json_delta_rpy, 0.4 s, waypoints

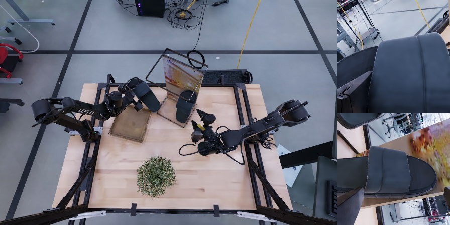R 60 -120 193, 87 46 -17, 29 -20 94, 79. L 244 189 129, 76 -58 -29, -65 -66 -38, 62. Camera -251 4 931, 41 1 -91, 1 -100 -1

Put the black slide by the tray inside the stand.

{"right": {"position": {"x": 0.0, "y": 0.0, "z": -0.1}}, "left": {"position": {"x": -15.7, "y": -31.4, "z": 29.9}, "rotation": {"roll": 9.6, "pitch": -13.5, "yaw": -21.7}, "grip": 0.28}}
